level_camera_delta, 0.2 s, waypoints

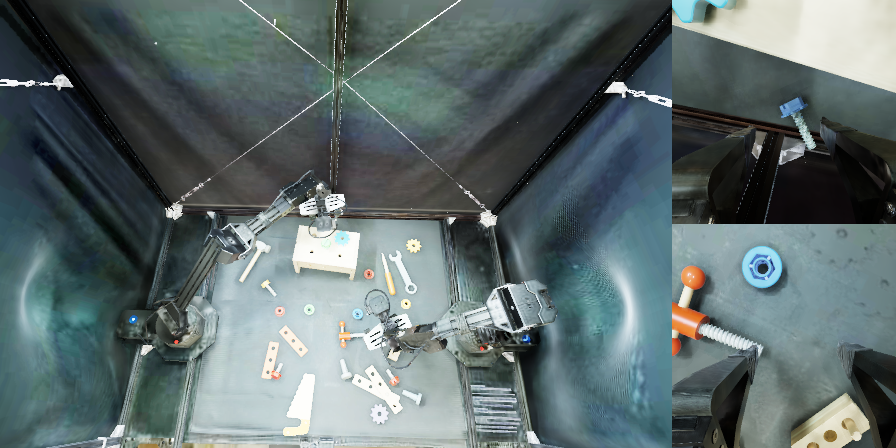R 163 1201 215, -22 91 34, 89 4 46, 59. L 2 1150 583, 17 98 -7, -97 16 -16, 49. Camera 1240, 2 90 44, 100 -3 0

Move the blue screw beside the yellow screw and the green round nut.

R500500500500500500500 L498519506498499500499
